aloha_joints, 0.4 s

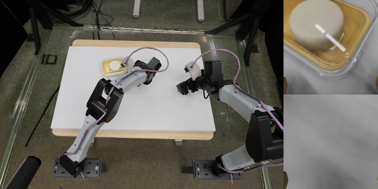R joints 10 97 57 -12 -16 -20, 406 -194 88, 52 38 -76, 58 -82 -1, 94. L joints -37 145 115 -53 -50 -79, 479 113 28, 53 57 -63, 73 -69 -1, 94. Camera -11 40 854, 40 -1 -92, 1 -100 2
[-0.641, 2.530, 2.011, -0.920, -0.878, -1.386, 1.00, 0.167, 1.699, 0.995, -0.218, -0.287, -0.350, 1.00]

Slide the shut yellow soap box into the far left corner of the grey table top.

[-0.572, 2.528, 1.951, -0.790, -0.880, -1.290, 1.00, 0.167, 1.699, 0.995, -0.218, -0.287, -0.350, 1.00]
